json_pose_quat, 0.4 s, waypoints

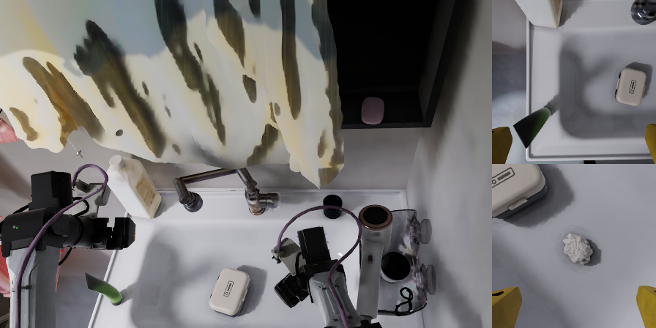R 290 -114 45, 31 35 -88, 74 -68 -1, 80. L 275 277 294, 45 1 -89, 2 -100 0, 94. Camera -100 -189 1035, 59 19 -79, 11 -98 -16
{"right": {"position": [0.290, -0.114, 0.045], "rotation": [0.101, -0.890, -0.388, -0.218], "gripper": 0.080}, "left": {"position": [0.275, 0.277, 0.294], "rotation": [0.002, -0.973, -0.009, -0.229], "gripper": 0.094}}

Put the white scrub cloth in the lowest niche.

{"right": {"position": [0.307, -0.095, -0.089], "rotation": [0.163, -0.782, -0.558, -0.225]}}
